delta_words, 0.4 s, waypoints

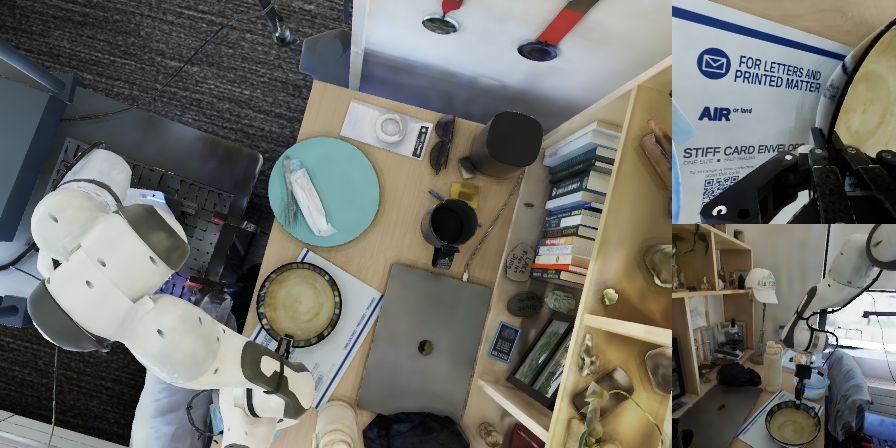R -121 1318 -175, 16 87 47, 27 -49 83, 7. Camera 1367, -1 100 8, 100 1 0

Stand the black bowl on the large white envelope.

R right 1 up 1 away 5 tipaway 1 close 7
